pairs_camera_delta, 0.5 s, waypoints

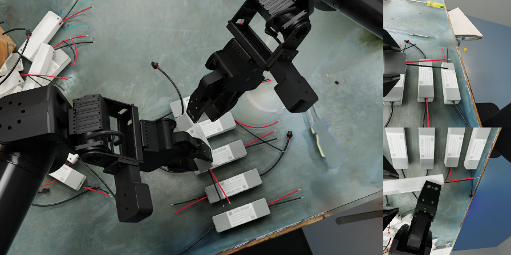R 20 -25 854, -51 66 55, -70 6 -71, 38. L 12 52 875, 73 24 64, -67 44 60, 31. Camera 975, 0 -20 -98

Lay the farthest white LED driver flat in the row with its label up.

R: position x=+45 y=+6 z=-22 rotation rx=-1.0 ry=+13.5 rz=+13.5 | L: position x=+0 y=-29 z=+6 rotation rx=-8.1 ry=-6.1 rz=-14.3 grip=-31
